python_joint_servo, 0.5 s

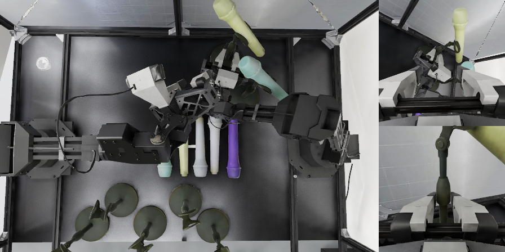R joints -19 36 22 88 -89 -34, 322 -159 127, 96 -27 -1, -27 -96 0, 24. L joints 0 16 -24 49 77 -117, 162 -34 346, 74 -31 -60, 15 -79 59, 65. Camera 4 -14 927, 8 -1 -100, 0 -100 1
right.servo_j([-0.339, 0.627, 0.378, 1.543, -1.555, -0.596])
right.gripper.move(0.024)
left.servo_j([0.002, 0.276, -0.416, 0.860, 1.343, -2.047])
left.gripper.move(0.065)

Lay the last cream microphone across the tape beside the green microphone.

right.servo_j([-0.243, 0.588, 0.240, 1.597, -1.602, -0.758])
right.gripper.move(0.000)
left.servo_j([0.033, 0.354, -0.548, 0.833, 1.408, -2.070])
